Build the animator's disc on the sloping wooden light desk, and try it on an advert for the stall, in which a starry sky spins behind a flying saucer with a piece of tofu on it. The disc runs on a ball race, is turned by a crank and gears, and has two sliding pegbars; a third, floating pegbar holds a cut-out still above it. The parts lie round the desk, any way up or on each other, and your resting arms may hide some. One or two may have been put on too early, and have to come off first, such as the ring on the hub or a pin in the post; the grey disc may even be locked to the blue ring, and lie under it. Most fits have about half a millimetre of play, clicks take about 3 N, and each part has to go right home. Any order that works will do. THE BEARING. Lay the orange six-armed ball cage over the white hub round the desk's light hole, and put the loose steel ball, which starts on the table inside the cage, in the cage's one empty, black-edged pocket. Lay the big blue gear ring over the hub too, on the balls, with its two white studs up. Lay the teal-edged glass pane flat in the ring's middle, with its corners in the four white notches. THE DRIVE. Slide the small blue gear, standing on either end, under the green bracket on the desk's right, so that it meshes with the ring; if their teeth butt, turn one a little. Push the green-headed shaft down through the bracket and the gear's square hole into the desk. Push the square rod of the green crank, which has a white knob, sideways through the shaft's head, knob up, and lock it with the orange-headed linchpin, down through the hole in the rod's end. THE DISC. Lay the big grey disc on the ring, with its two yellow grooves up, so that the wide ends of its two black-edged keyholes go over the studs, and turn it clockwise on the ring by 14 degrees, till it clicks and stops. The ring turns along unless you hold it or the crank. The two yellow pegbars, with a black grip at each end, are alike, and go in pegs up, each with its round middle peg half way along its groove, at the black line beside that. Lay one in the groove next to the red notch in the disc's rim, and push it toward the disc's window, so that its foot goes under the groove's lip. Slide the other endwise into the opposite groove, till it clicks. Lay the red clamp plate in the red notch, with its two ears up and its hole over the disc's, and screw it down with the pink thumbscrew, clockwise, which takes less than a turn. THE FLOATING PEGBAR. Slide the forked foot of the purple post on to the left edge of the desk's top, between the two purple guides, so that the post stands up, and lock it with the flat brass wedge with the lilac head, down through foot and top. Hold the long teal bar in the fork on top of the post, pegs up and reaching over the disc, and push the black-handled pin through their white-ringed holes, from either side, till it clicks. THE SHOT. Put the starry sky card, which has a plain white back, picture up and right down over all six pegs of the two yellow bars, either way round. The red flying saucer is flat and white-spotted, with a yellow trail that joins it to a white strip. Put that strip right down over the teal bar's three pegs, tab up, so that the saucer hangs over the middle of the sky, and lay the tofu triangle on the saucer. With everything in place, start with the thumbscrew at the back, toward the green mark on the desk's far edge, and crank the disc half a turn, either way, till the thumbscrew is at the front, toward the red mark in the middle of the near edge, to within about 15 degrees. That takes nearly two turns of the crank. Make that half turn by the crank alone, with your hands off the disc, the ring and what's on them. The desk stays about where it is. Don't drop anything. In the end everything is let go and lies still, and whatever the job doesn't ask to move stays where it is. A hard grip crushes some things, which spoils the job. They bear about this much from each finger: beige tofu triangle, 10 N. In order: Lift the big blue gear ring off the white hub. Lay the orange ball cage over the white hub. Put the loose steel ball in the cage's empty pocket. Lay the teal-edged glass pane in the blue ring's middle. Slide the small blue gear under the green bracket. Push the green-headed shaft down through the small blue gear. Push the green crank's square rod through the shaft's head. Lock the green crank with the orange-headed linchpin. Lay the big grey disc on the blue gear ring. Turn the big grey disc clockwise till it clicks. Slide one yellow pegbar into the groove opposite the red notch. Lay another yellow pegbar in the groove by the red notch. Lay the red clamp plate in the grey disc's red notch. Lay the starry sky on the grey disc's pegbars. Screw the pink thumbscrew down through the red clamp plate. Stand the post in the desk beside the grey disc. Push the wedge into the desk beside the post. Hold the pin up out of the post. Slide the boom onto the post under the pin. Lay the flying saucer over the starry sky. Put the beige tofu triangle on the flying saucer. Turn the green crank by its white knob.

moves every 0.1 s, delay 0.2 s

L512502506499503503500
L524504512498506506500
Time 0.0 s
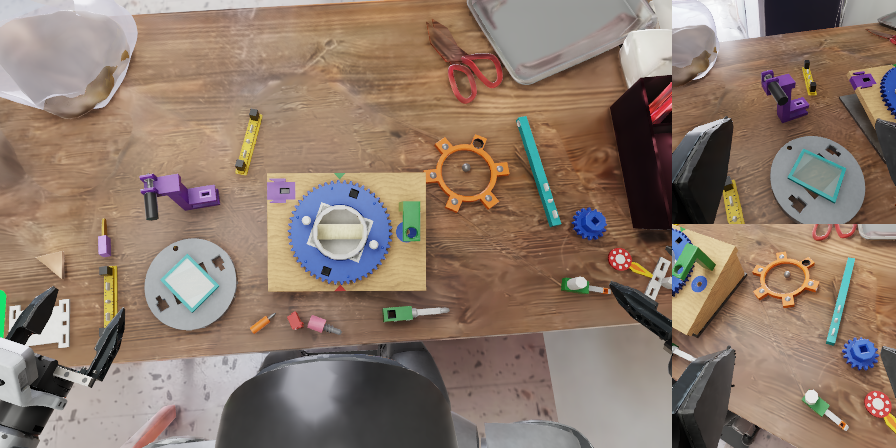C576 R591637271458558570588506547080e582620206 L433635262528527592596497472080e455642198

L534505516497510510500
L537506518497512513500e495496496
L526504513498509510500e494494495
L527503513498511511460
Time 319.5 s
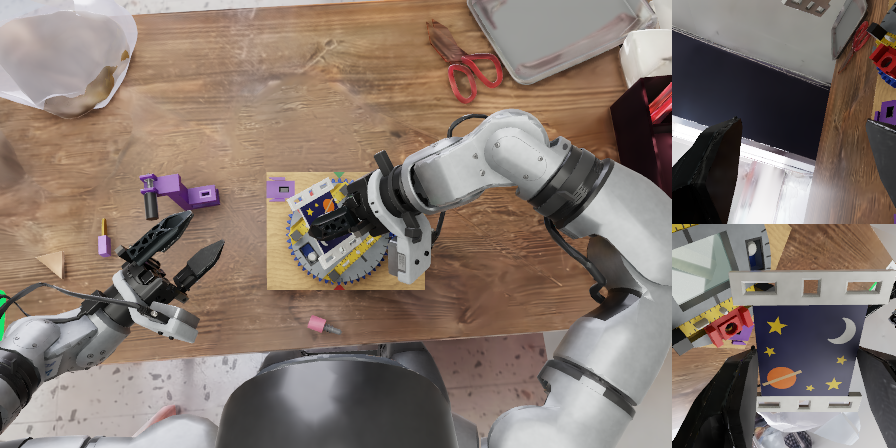C576 R499636284439579494438447442053e566594268 L465635284569499572530592473069e426598227

R505514501510500479490 L482510512480487492500
R505514502511500479490 L482511512480487491500
R506516502510500478490 L482511512481487491500
R507518502510500479490 L481511513481487491500
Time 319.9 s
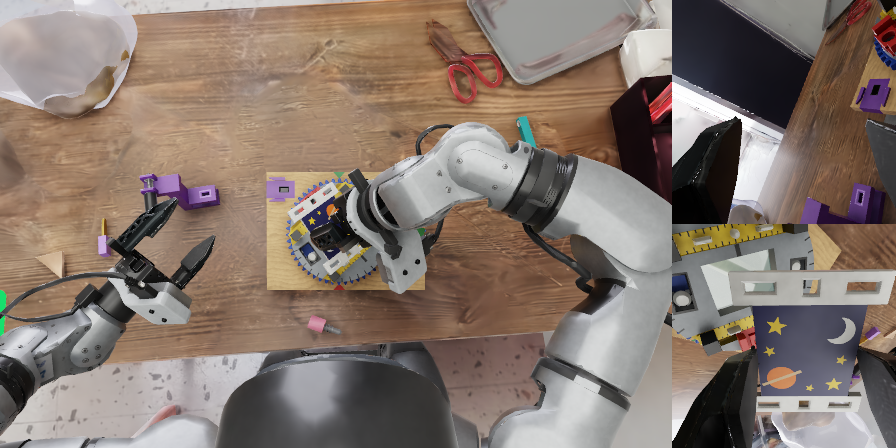C576 R500641284461592504428472436053e560592271 L460639287559511580543580457069e426598227

R507518503511500479490 L481511513481487492500
R507518504510500481490 L480511514481487492500
R507517505509500483490 L479512515481487492500
R506517506507501487490 L480511514483488492500
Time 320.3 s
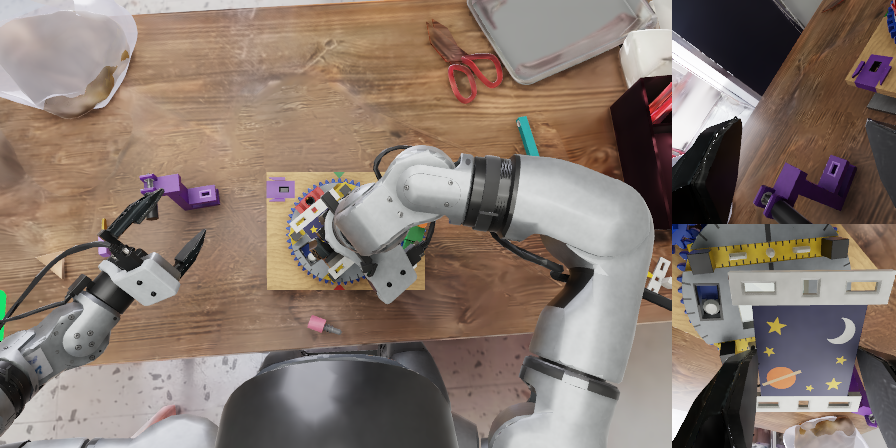C576 R501647283483598514426497432053e553591273 L454644291549525583556564448069e426597226

R505517508507501489490 L481511513485489493500
R504511509506501493490 L487507509491493496500
R504512509505500496490e497511502 L489504508494495497500
R503512509503500498490 L490503507496496498500
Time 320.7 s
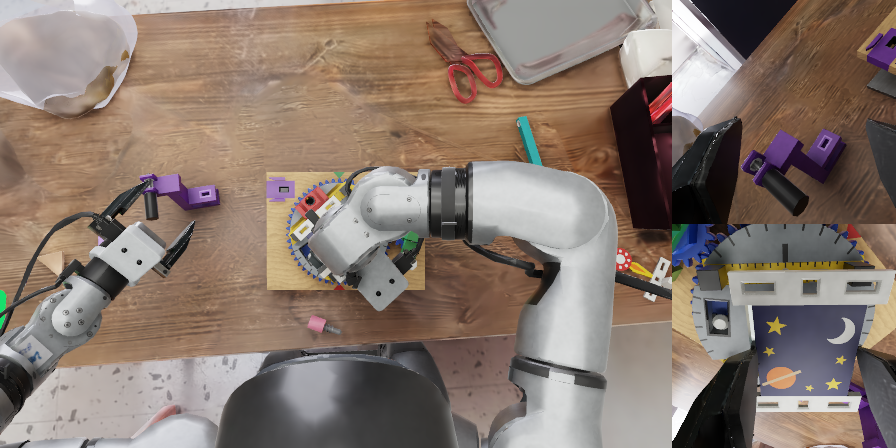C576 R502652283495598519427510432053e548593275 L449648295542537583567549444069e426597227

R501512509503500499490 L490502508496496498500
R500507509504500499490 L492501506497497498500
R500505506503499499490 L493500506498498499500
R500503505503499499490 L493500506
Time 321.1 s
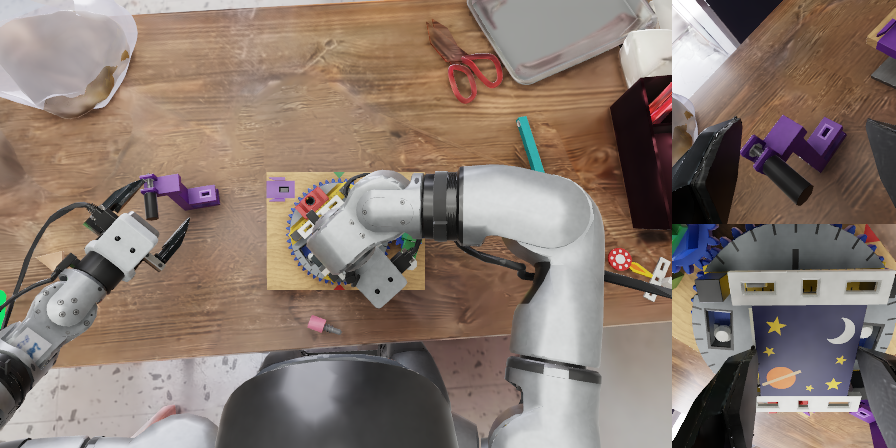C576 R503656285497598520426511433053e547596275 L447650296540541582570544444069e426598227

R501502505 L493500506500498499500
R501502504 L493500506
R501501504 L493499506
R501501503 L493500505500498499500
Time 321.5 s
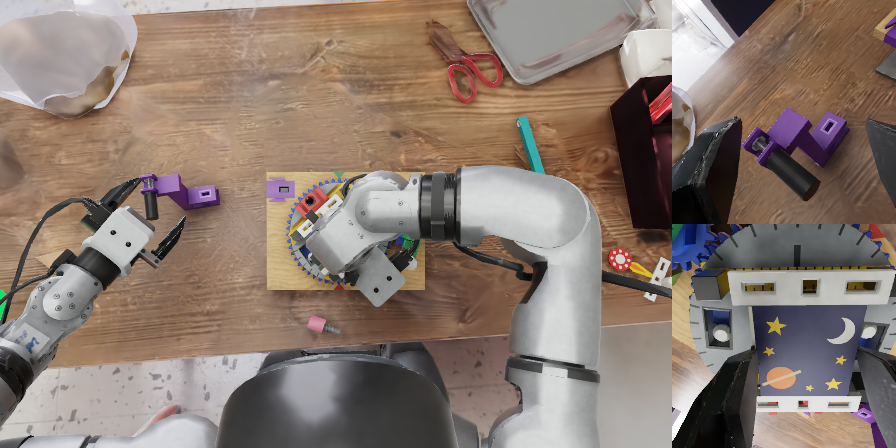C576 R503657285497598521427512433053e547596275 L445651297540542582571542444069e426599228

R501501503 L494499504
L496498503
L497498502
L497498502
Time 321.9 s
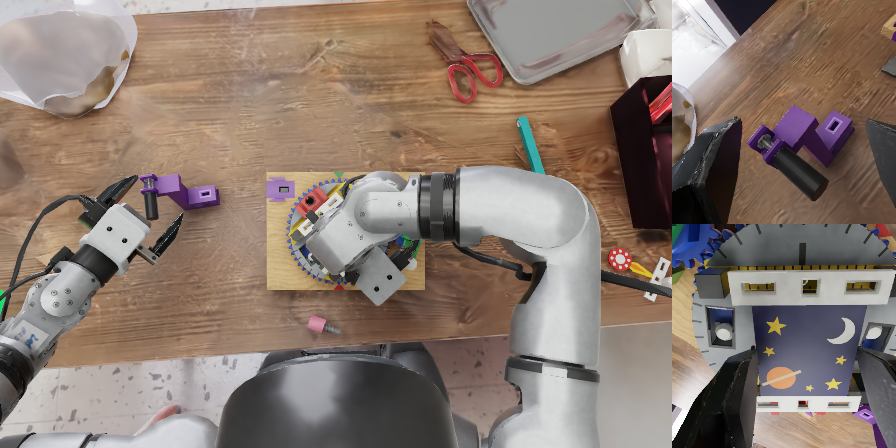C576 R503657286498597522427514433053e547596275 L444651298539542582572541444069e426599229

L498498502
L498498502
L499499501
hold
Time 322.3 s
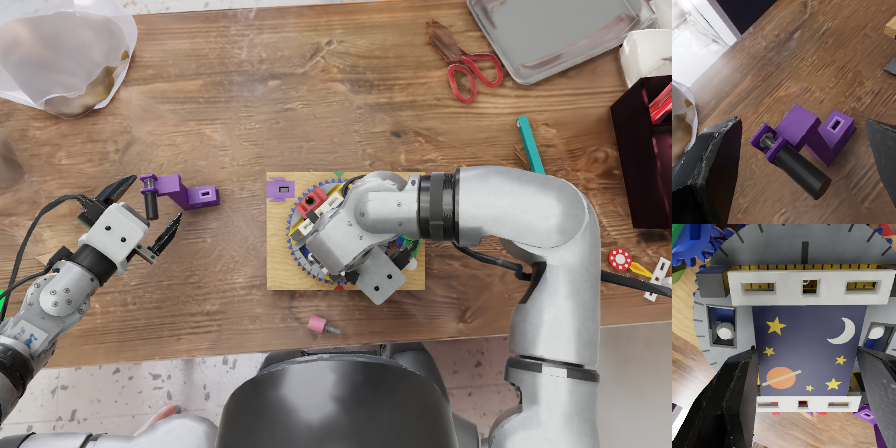C576 R503657286498597522427514433053e547596275 L444651298539542582572541445069e426599229

hold
hold
hold
R500502501
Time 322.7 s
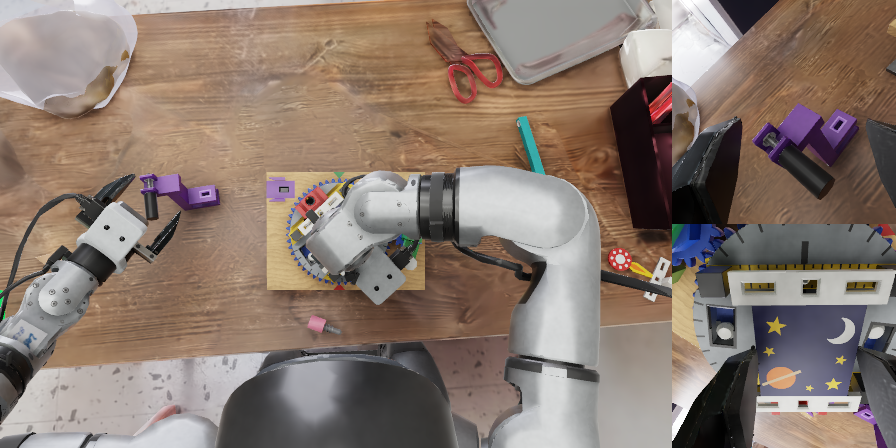C576 R503657286498597522427514433053e546597275 L443651298539542582572542445069e426599229

R500505501
R501506502
R501506502
R501505502
R501503501
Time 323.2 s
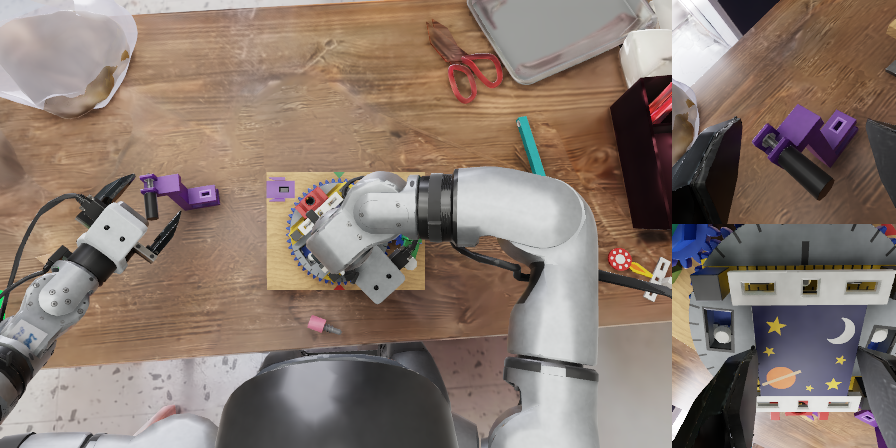C576 R503659287497597523427514433053e546597275 L443651298539541582572541445069e426599229

hold
hold
hold
R501501499500501499490
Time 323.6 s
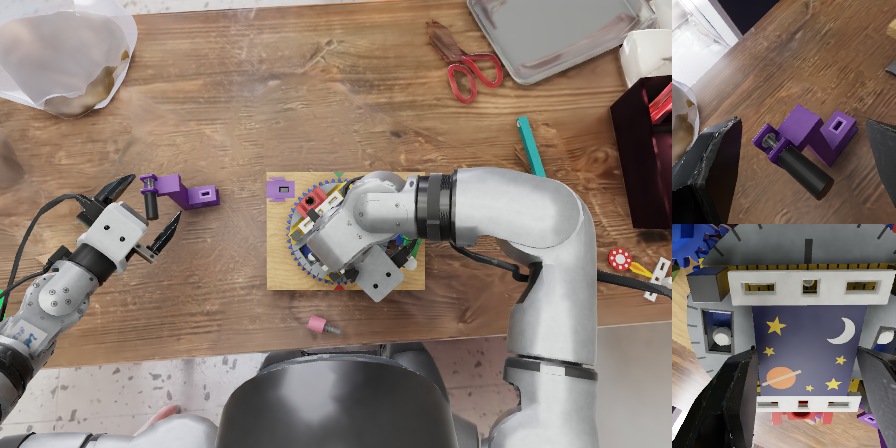C576 R503659287498597523427514433053e546598275 L443651298539541582572541445069e426599229

R501500498
hold
hold
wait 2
R500501498
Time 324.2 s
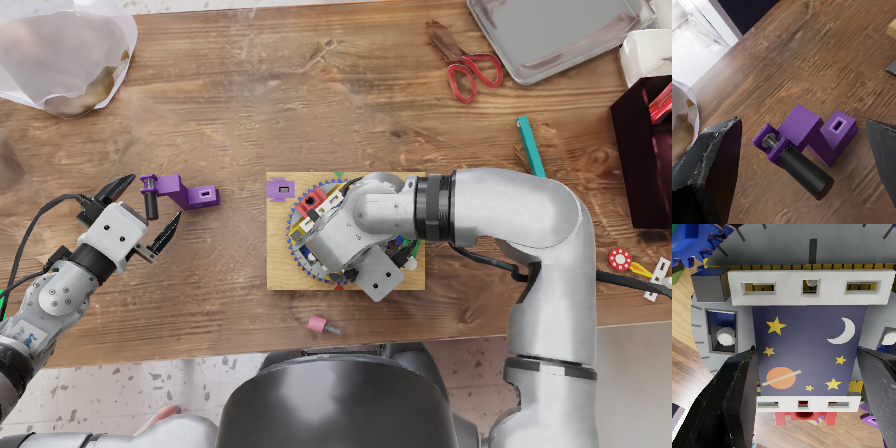C576 R504659287498597524426515434053e546598275 L443651298539541582573541445069e426599229

R500501499499500500490
hold
hold
hold
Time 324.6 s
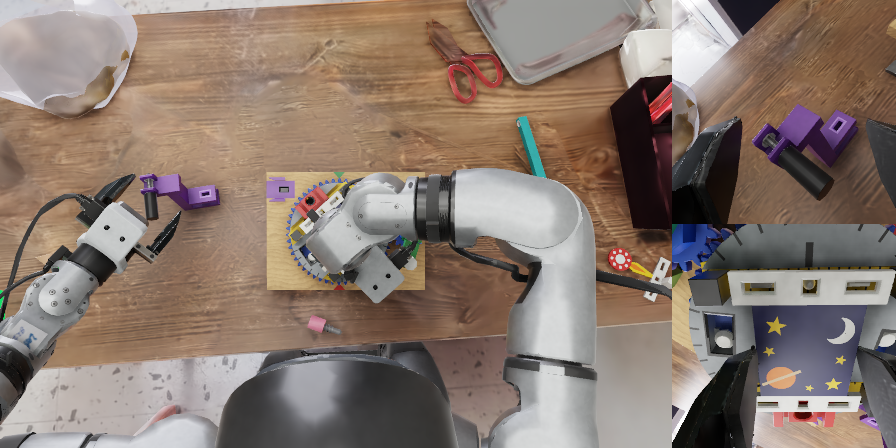C576 R504660287498597523427514434053e546598275 L443651298539541582573541445069e426599229

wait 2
R500502500
R500504501
R500505502
R500506502
R501507502
R501507502
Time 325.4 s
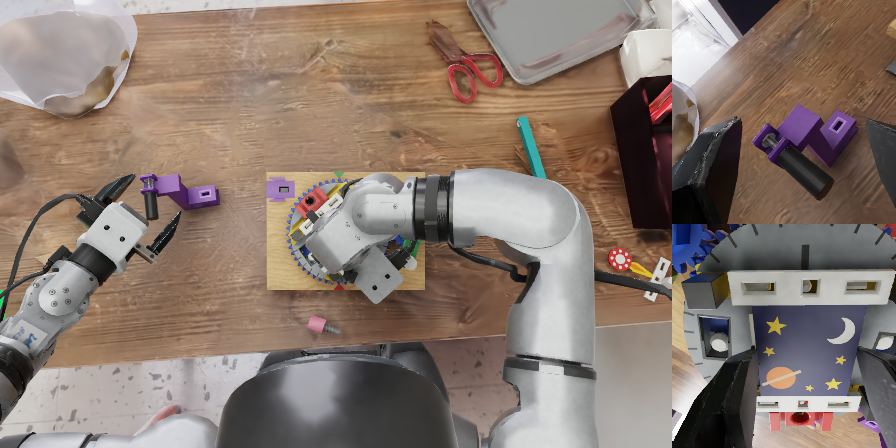C576 R503661287498597522426514434053e546599275 L443651298539541582573541445069e426599229

R501506502
R501504501
R501503501
R501502501
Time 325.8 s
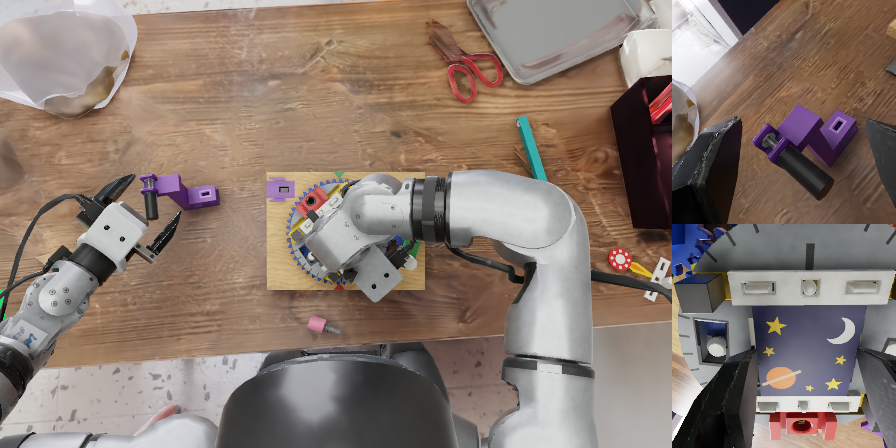C576 R503662287499597523426514434053e546600275 L443651298539541582573541445069e426599229

R501502501
R500500500
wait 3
R499500500500500500514
R500500500500500500514
R500500500500500500511
R499501499
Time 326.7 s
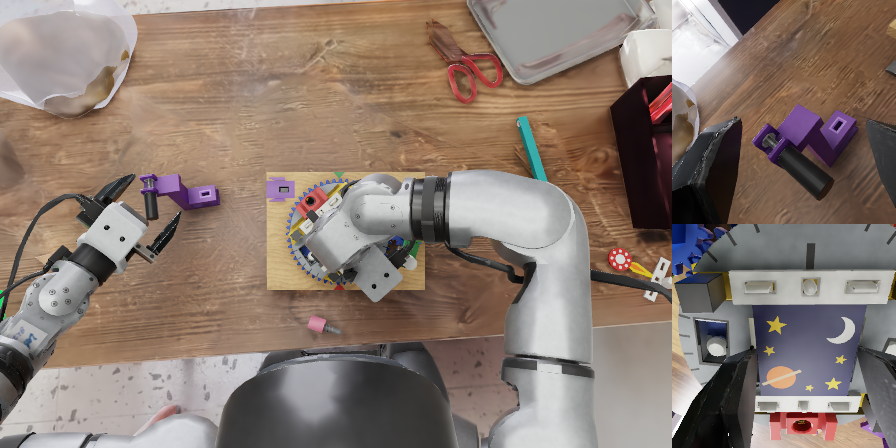C576 R504662288500597524427516434064e545600275 L443651298539541582573541445069e426599229

R499502498
R499502498
R499501499
hold
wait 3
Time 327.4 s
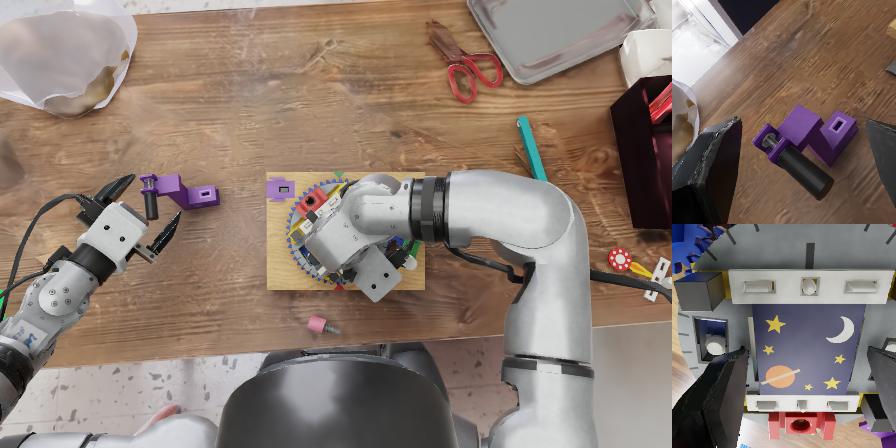C576 R503662287499597523427514434065e545599275 L443651298539541582573541445069e426599228

R500488498 L510503492497504500500
R499475495 L520506484495507500500
R500462494496502505500 L527509477493513500500
R501457494491504509500 L528511475491516500500
R502467494491503508500 L521509480492513500500
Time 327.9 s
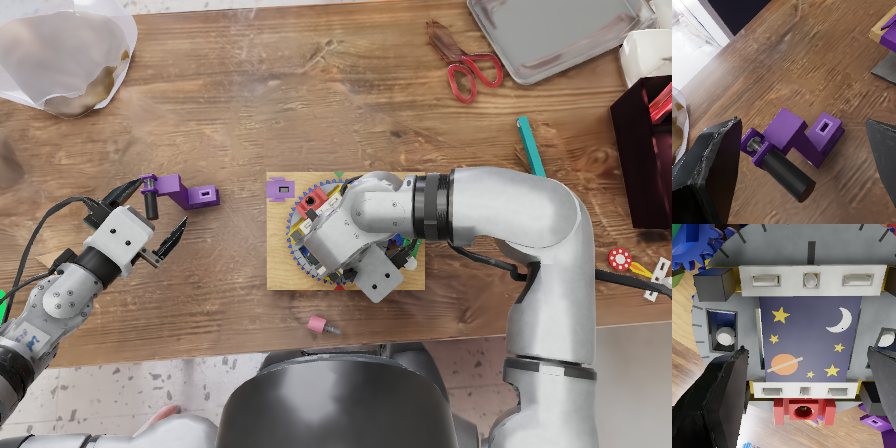C576 R503655286498598522425513435065e547596275 L449652295545544578569538439069e426599228

R501475493489504510500 L521508480492514501470
R504478495488507513500 L523508479491516501470
R506478497486509515500 L526509476490519502484
R505481495485509515500 L526509476490520502500
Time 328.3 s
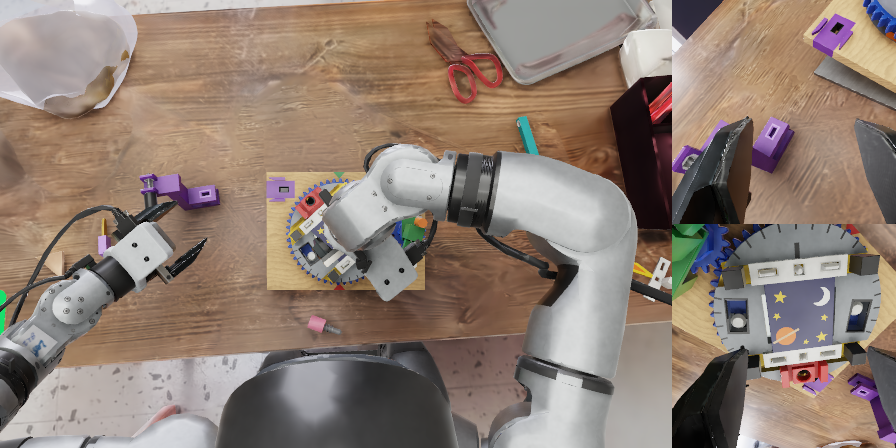C576 R506646285489599510420497440065e553591273 L457655288558551564557531424042e426598228

R505484495485509515500 L526508476491521502500
R505485495485510515500e519506493 L526508477491522502500
R505486496485511515500e517508492 L526509477491522502500
R505485497486511515500 L525509477491521503500
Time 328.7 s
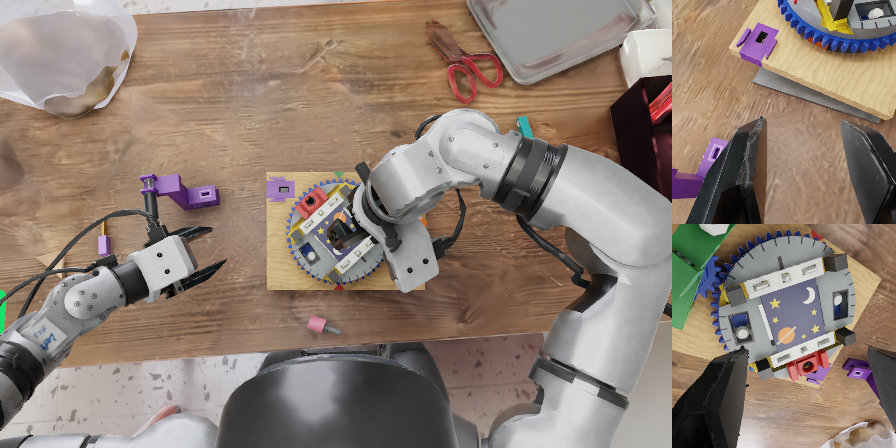C576 R509642284473596494415473454065e561591270 L466658280570558542536522409041e426599229

R505485498486511514500 L525510476492521504500
R505486497486511514500 L525510476493522504500
R505487497486512514500 L526511476494522505500
R507488497485512514500 L525511476494522505500
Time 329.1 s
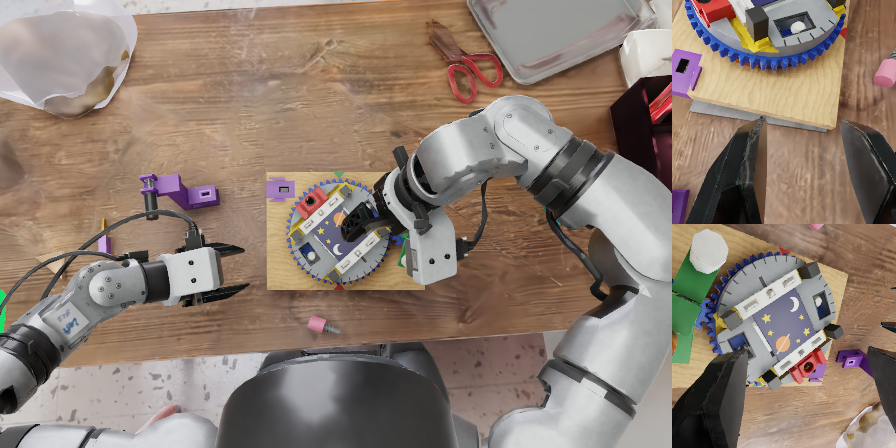C576 R512639283457588482416453473065e567593267 L475661273576563517511512401041e426601233

R507489497485513513500 L525513475495522506500
R507489498485513513500 L525514475495521506500e505518514
R507490498486513513500 L523515477497519506500e506519514
R507490498486513513500 L522514482499517506500
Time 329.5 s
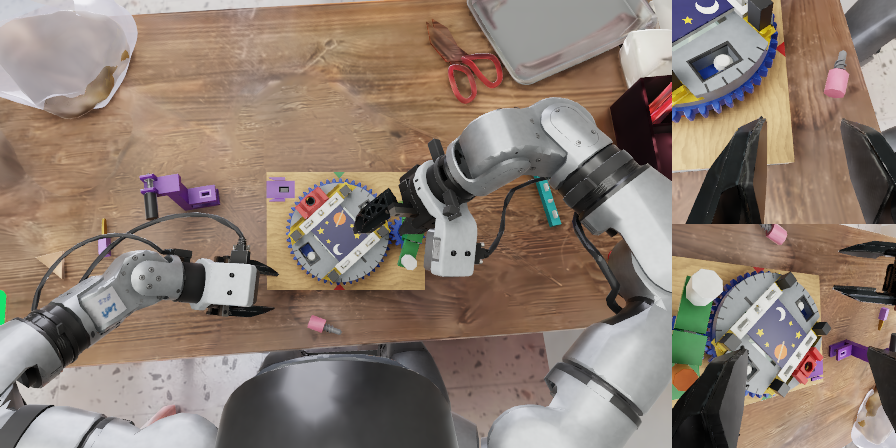C576 R516636282442577475421439497065e571595264 L485666264574567492485504401041e428606238

R508490499486514513500 L519515487500514505500
R507490499486514512500 L516519487499511504500
R508490499486515512500 L511521489500507503500
R508490500486515512500 L507522493500503503500
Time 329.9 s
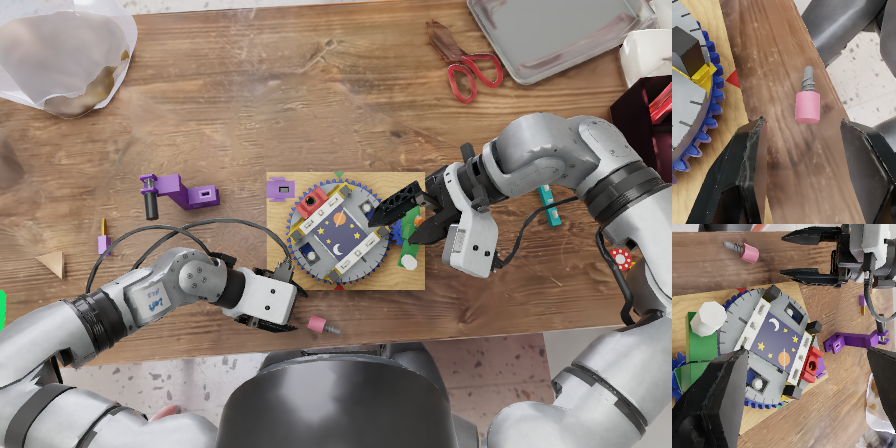C576 R519635282428564473431431522065e575597261 L493671259568570478468501405041e431612243

R508491500486515512500 L504514496
R508491500486515512500 L502506498
R509491500486516511500e511505484 L500502498
R509491500487516511500e511504484 L501501498
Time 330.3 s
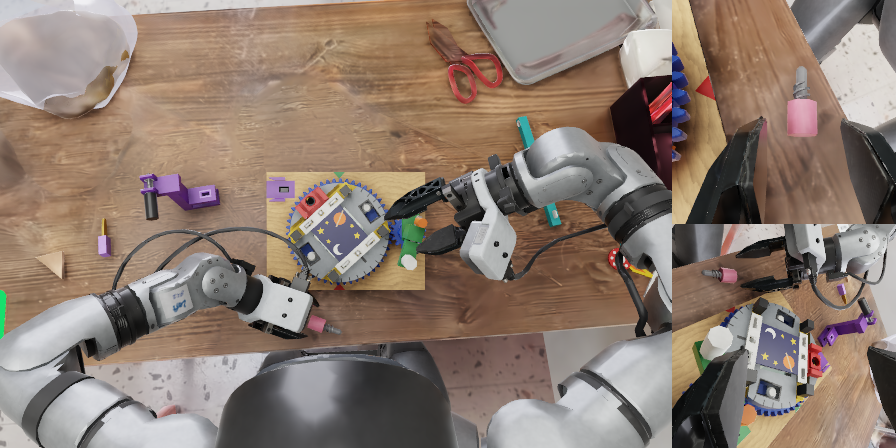C576 R523634281417550477445430546065e579598257 L495676257566571476466500406041e433616245

R509490502488516510500 L501500498
R509489503488516510500 L501500497
R510492502487517510500 L501500498
R511494501486517510500
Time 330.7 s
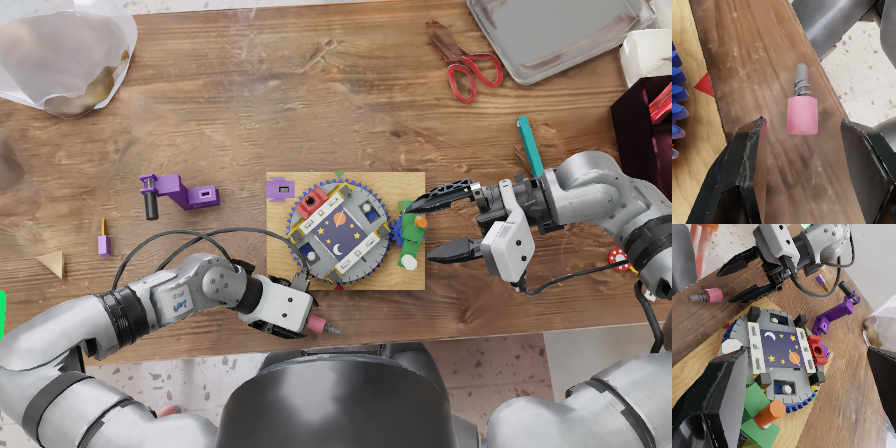C576 R527633281408538487464436567065e582599251 L494677257566571476466500406041e433616245

R511495501486517509500
R511495502486517509500
R512496502486517508500
R513497502486518508500
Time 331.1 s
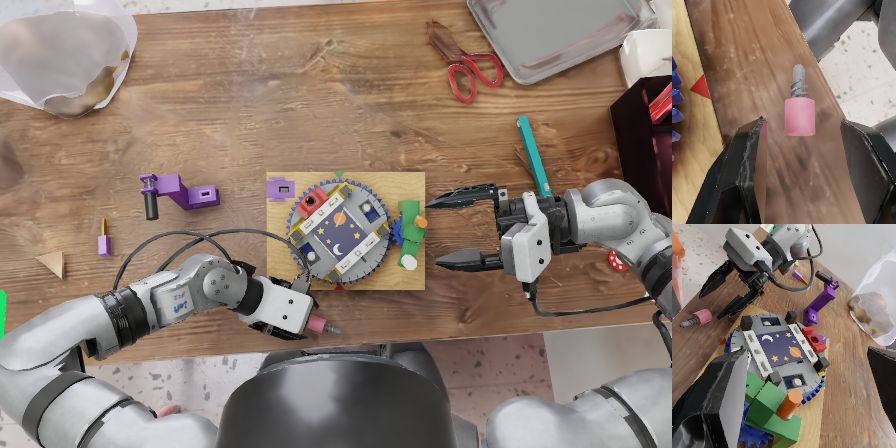C576 R531633281404528500485447583065e585598246 L495677257566571476465500406041e433616245

R514497502486518507500
R514498501487518507500
R514499501487518507500
R515500501486518507500
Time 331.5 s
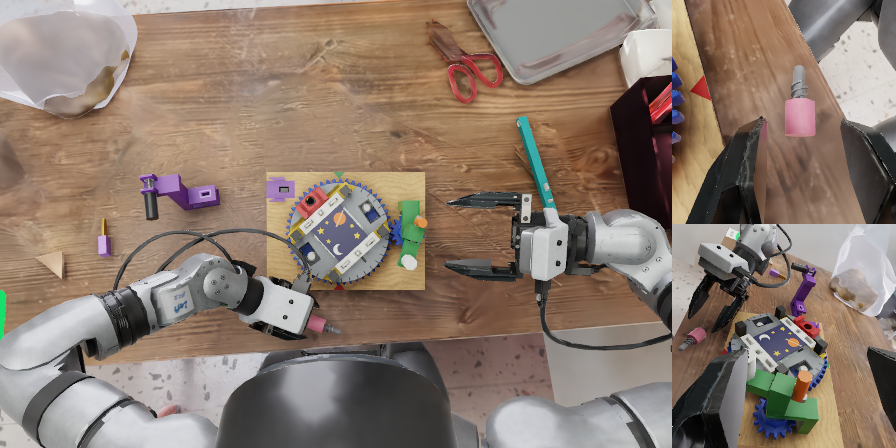C576 R536633281404522516507461592065e587596242 L495677257566571476465500406041e433616245

R516500501486519506500
R516501501486519506500
R517503500486519505500
R518504500486519505500
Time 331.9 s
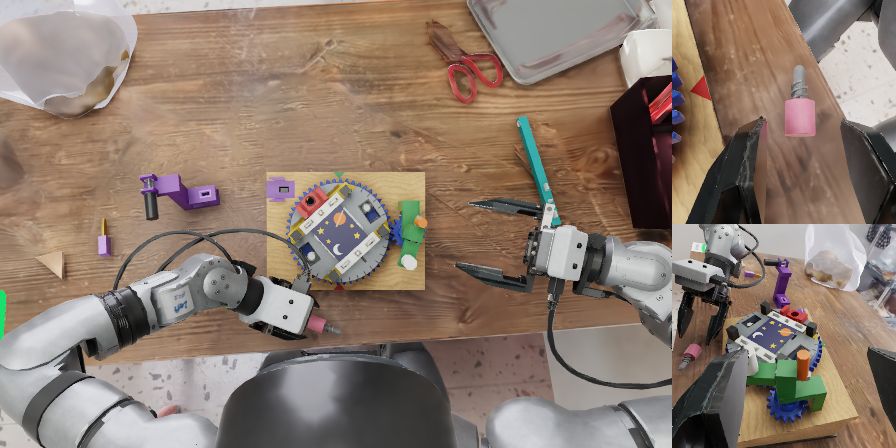C576 R541633280408519533529478593065e587593238 L495677257566571476465500406041e433616245

R519504500486520504500
R519505500486520504500
R520507499485520504500
R521508499485520504500
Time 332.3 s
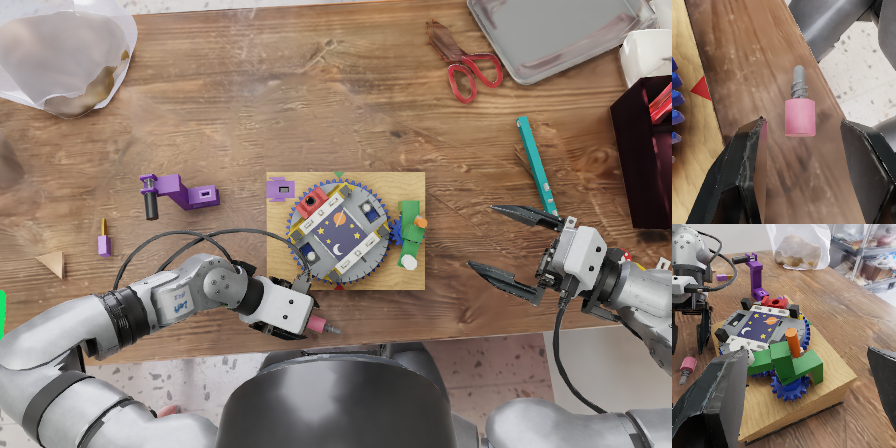C576 R546635280416521550550495587065e587589234 L495677257566571476465500406041e433616245

R523510498486520503500
R524511498486520502500
R526513497485520501500
R527515496485520501500
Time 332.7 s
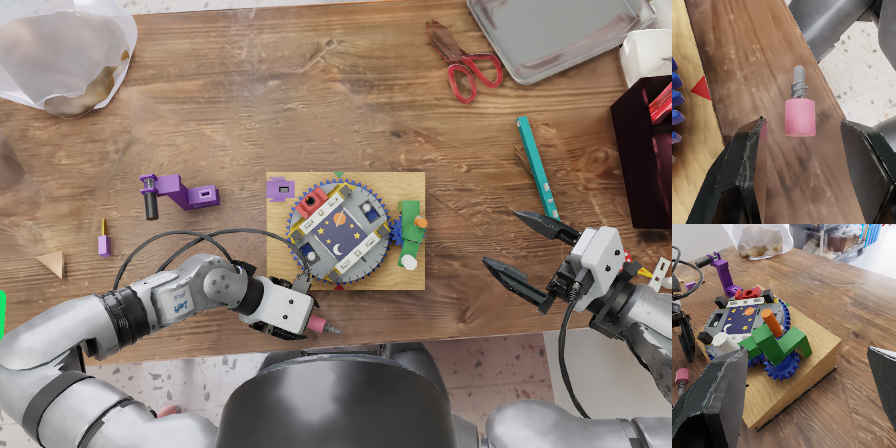C576 R553638280428527563568510573065e587586231 L495677257566571476465500406041e433616245

R527518495486519500500
R526519495487517500500
R520513496491512499500
R517513496493509499500
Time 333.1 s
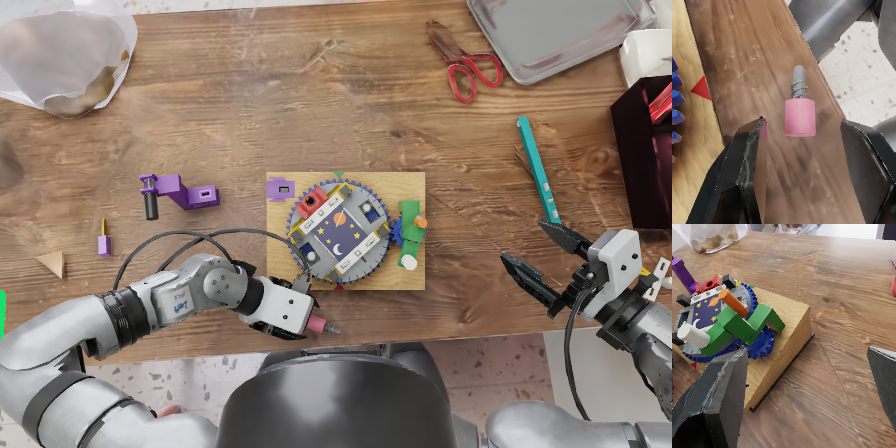C576 R561643280442537573582521554065e586585230 L495677257566571476465500406041e433616245

R516513495495507498500
R516514495495507499500
R514511496496505498500
R512509496497504499500
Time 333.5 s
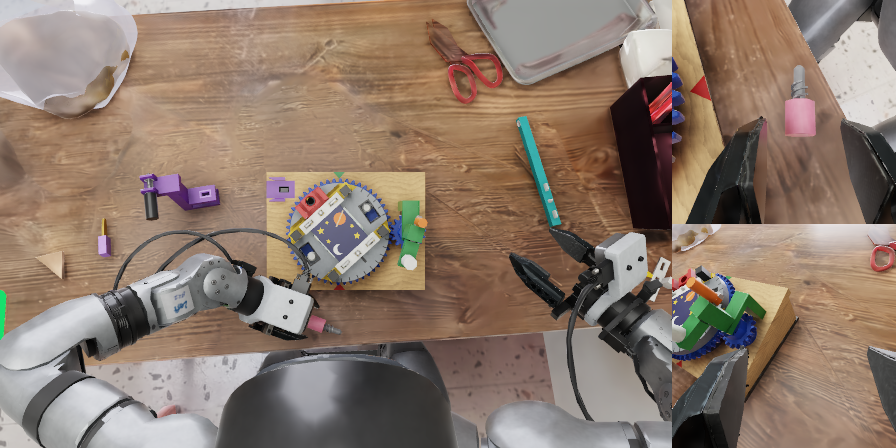C576 R565647279448542575585524546065e587585230 L495677257566571476465500406041e433616245

R510508495497503499500
R509508495498503499500
R508507496498502499500
R508507495
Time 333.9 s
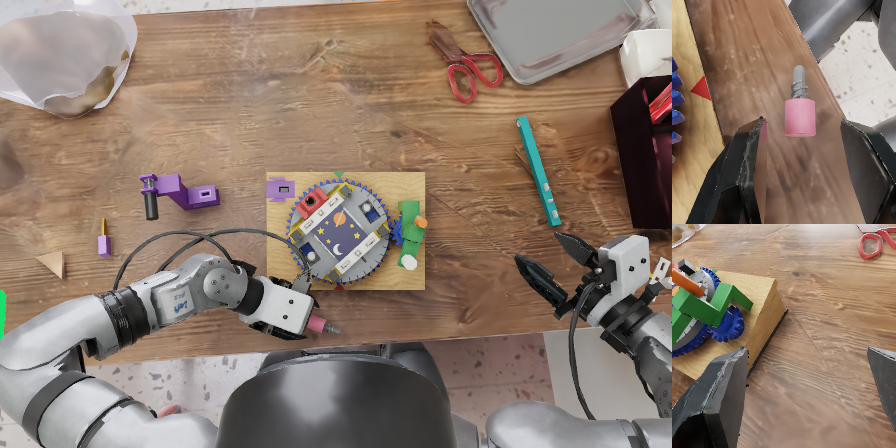C576 R567649279450543575587524543065e587587231 L495677257566571476465500406041e433616245

R508506495498502498500
R508507495498502498500
R507505496
R506504496
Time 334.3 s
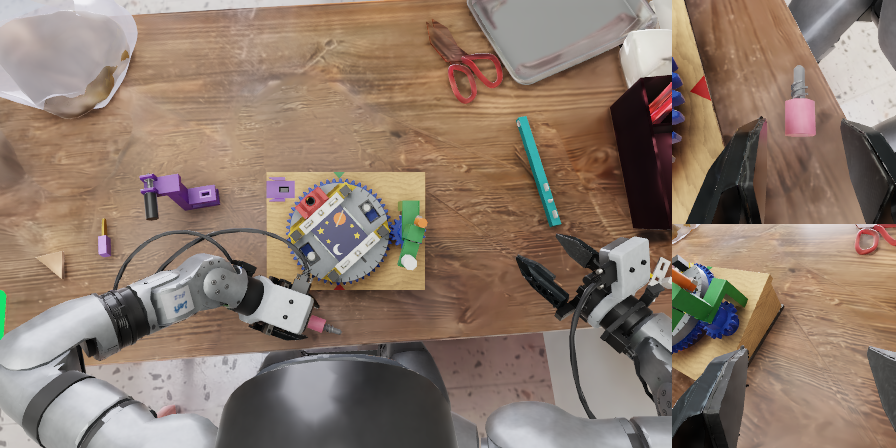C576 R568651279451544575587524542065e587588232 L495677257566571476465500406041e433616245

R506502495
R505502495
R504502495
R504502496
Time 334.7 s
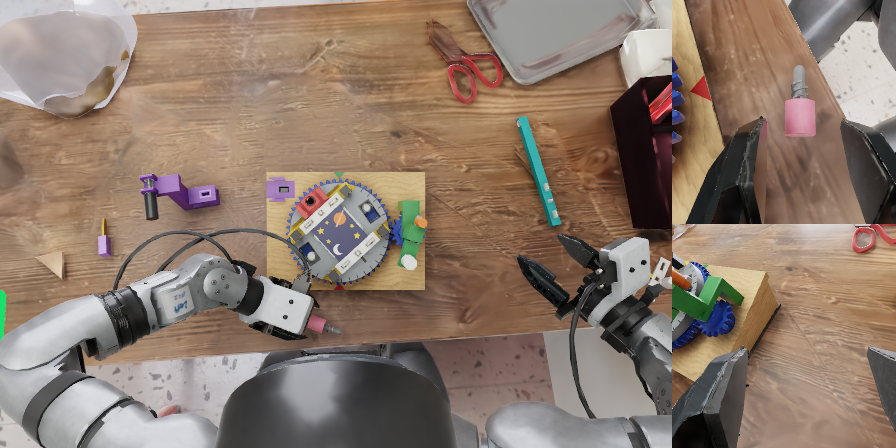C576 R569651279451544575587524542065e588589232 L495677257566571476465500406041e433616245

R503501497
R503501498
R502500498
hold
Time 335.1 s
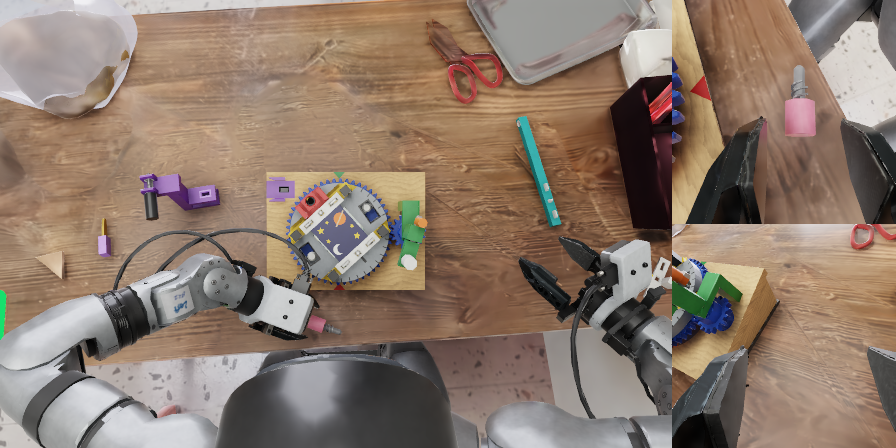C576 R570652278452545575588524541065e587589232 L495677257566571476465500406041e433616245

hold
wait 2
L502505499
L503509498
L502510498
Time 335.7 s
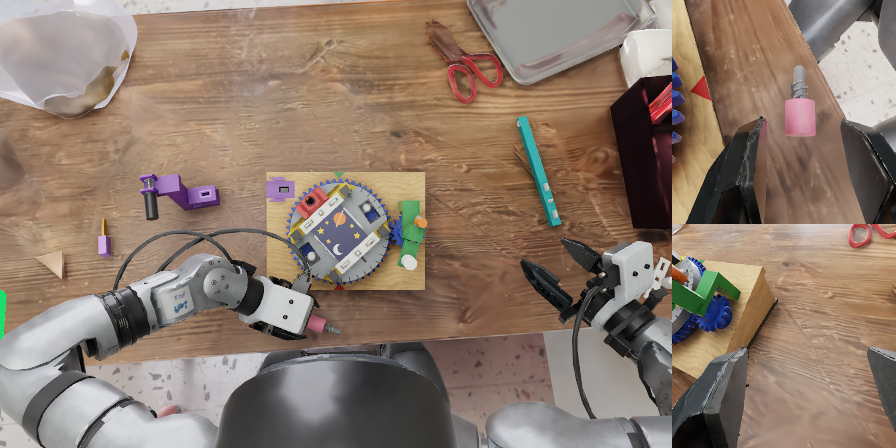C576 R570652278453545575588524541065e587588232 L495677257566571476465500406041e433617246

L501510498
L502508498
L501508498
L501507499
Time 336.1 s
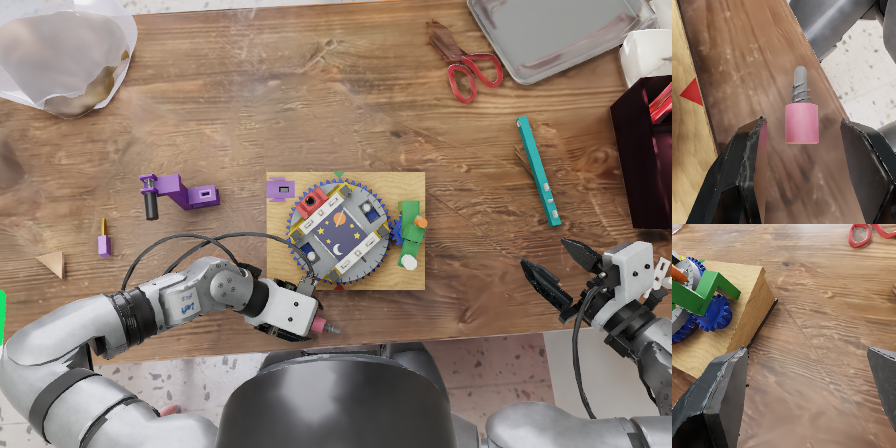C576 R570652278453546575588524541065e587588232 L496680256566571476465500406041e434618246

L500506499
L501505499
L500506498
L501506498
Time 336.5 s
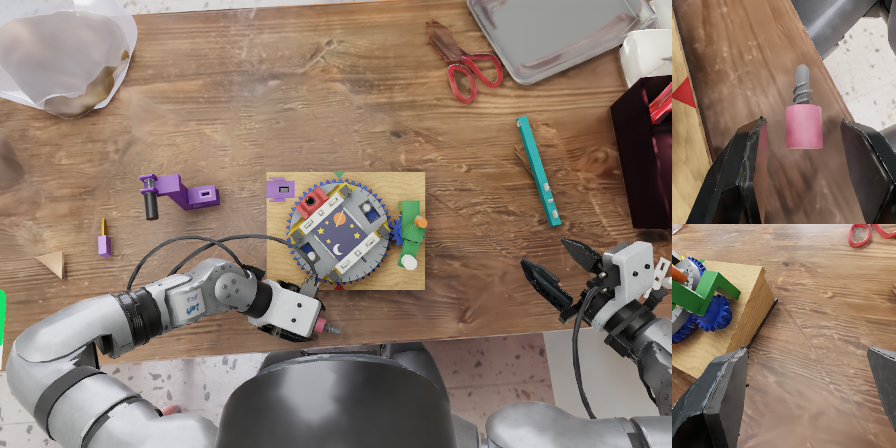C576 R570652278453546575588524541065e587588232 L497681256566572476465501406041e435620247

L500504499
L500503499
L499502498
L499501498
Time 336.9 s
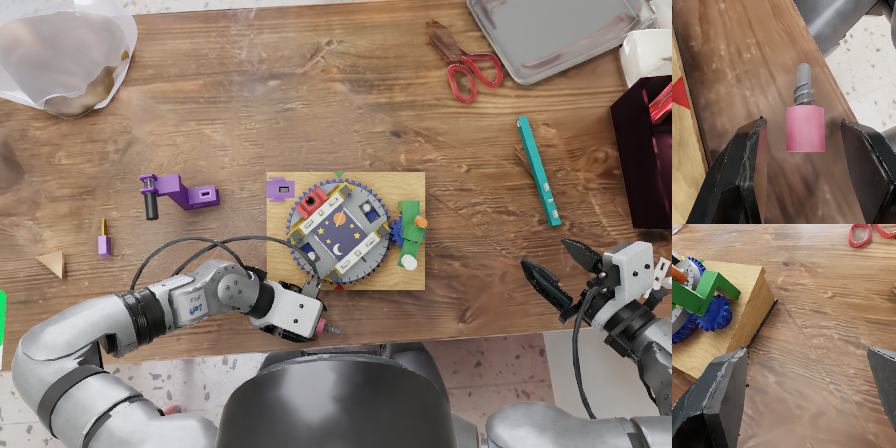C576 R570652278453546575588524541065e587588232 L497683256566572476465501406041e435621247

L499501499500501500460
L499501499500501500460
L499501499500500500475
L499501499500500500481
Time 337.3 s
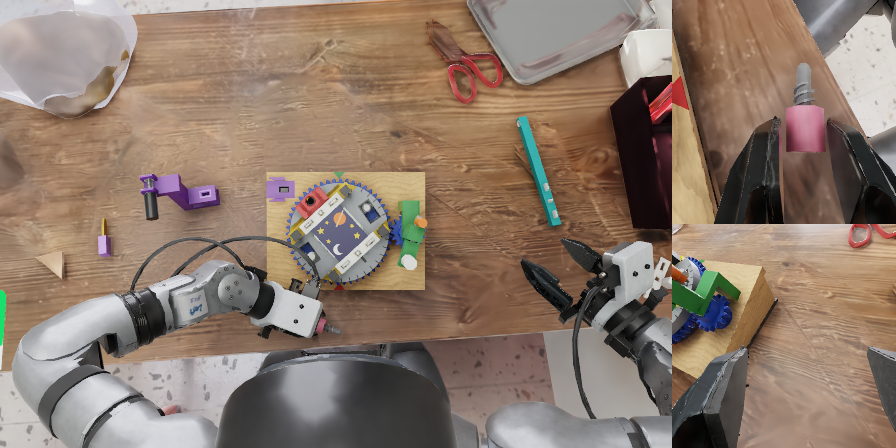C576 R570652278453546575588524541065e587588232 L497683256566571476465501406019e435621247

L499501499500500500481
L499501499500500500481
hold
hold
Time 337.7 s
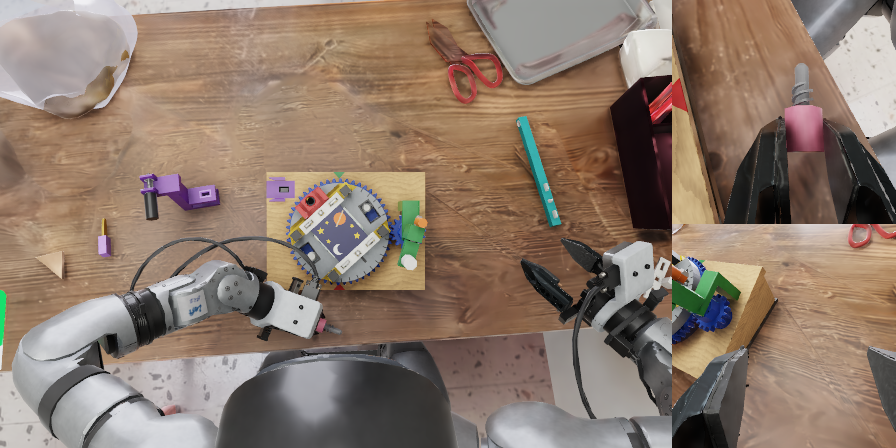C576 R570652278453546575588524541065e587588232 L498683256566571476465501407019e435621247

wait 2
L499489501501501501490
L498477502503503502490
L501468505509508502490
L506467507513512502490
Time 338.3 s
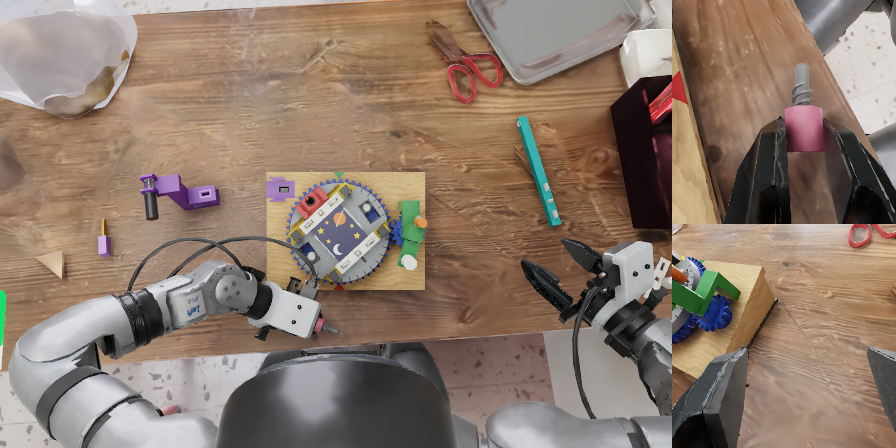C576 R570652278453546575588524541065e587588232 L495681257563574477464502407019e434618247

L505471509516514502490
L503475509517515503490
L502477510518515503490
L503478511518515504490
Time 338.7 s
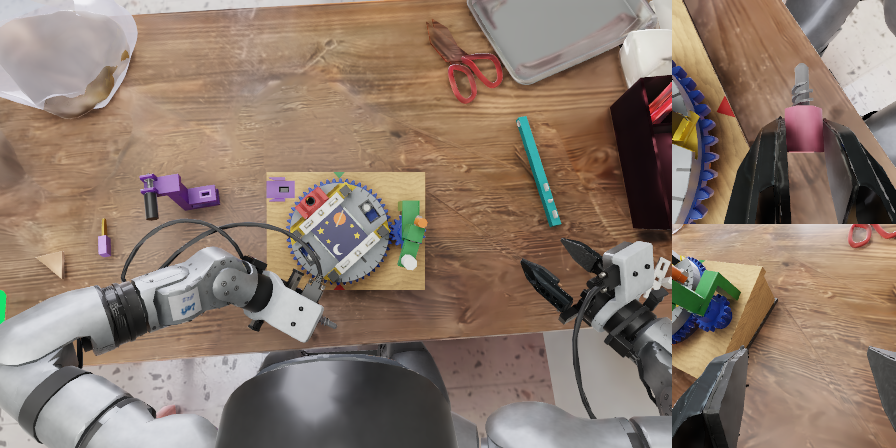C576 R570652278453546575588524541065e587588232 L496671259557580481450515414019e433612248

L502480512518515504490
L502481512518515504490e500494502
L502481512519515504490e500495501
L502480514520515503490
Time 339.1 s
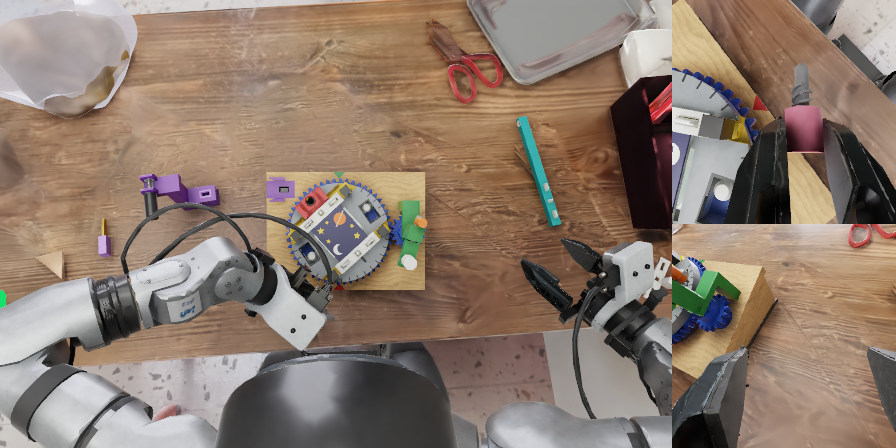C576 R570652278453546575588524541065e587588232 L496665263549586488435527429019e433608249

L502481514520515503490
L502482514519515504490
L502482513519515504490
L502482513519515504490
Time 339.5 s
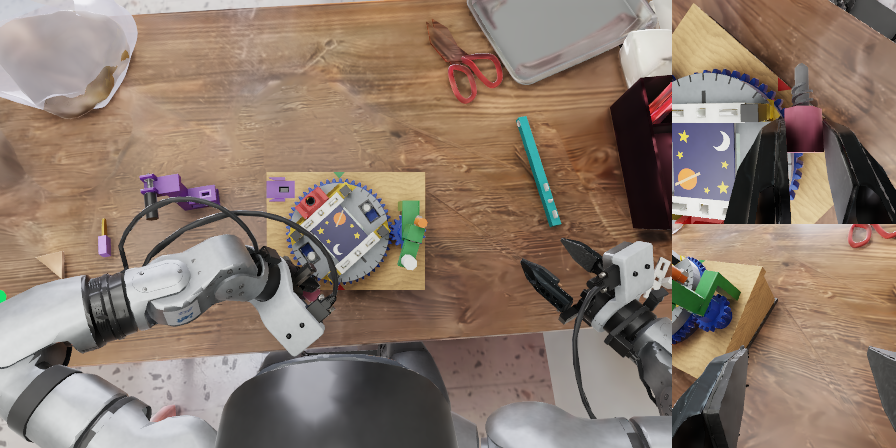C576 R570652278453546575588524541065e587588232 L495659267543590500423536448019e433605249

L502483513519516504490
L502483514519515504490
L502484514519515504490
L502484513519515504490
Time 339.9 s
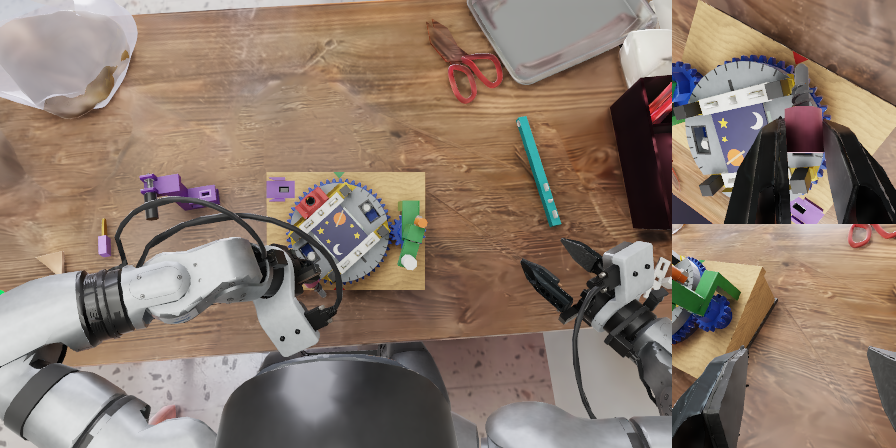C576 R570652278453546575588524541065e587588232 L495654272538592512413540471019e433603250

L502484514519515504490
L502484514519515504490
L502484514519515505490e500500500
L502484514519516505490e500500500
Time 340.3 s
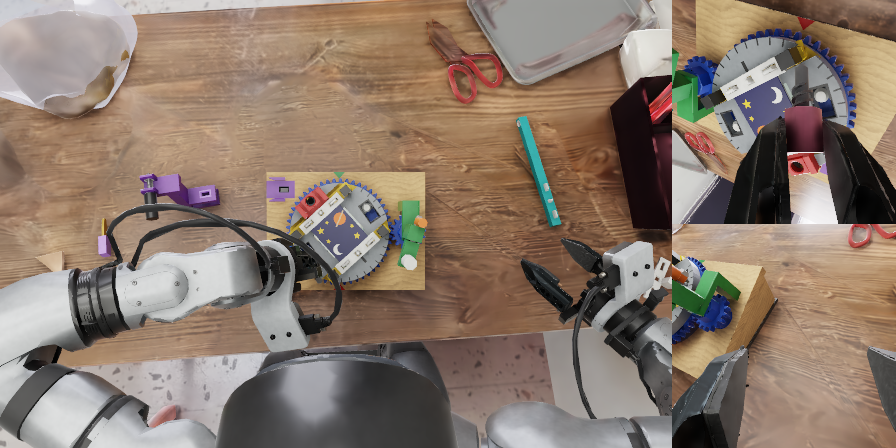C576 R570652278453546575588524541065e587588232 L495650276536590524408539495019e433601250

L502484515520516504490
L502484515520515504490
L502485516520514504490
L503486515520515504490
